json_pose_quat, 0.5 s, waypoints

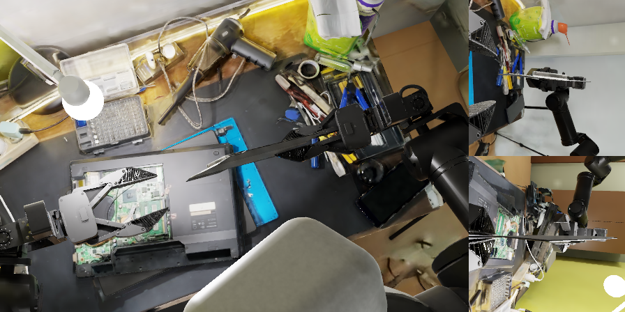R 314 -147 172, 11 99 -10, 99 -10 9, 2. L 325 86 224, -7 -98 -19, -100 7 -1, 56. Camera 159 16 1155, 18 -8 -98, -40 -91 0
{"right": {"position": [0.314, -0.147, 0.172], "rotation": [0.424, -0.531, -0.518, -0.520], "gripper": 0.002}, "left": {"position": [0.325, 0.086, 0.224], "rotation": [0.462, 0.523, -0.566, 0.438], "gripper": 0.056}}

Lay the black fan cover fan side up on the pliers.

{"right": {"position": [0.303, -0.268, 0.168], "rotation": [0.139, -0.541, -0.590, -0.583], "gripper": 0.000}, "left": {"position": [0.318, 0.112, 0.172], "rotation": [0.369, 0.559, -0.661, 0.339], "gripper": 0.079}}
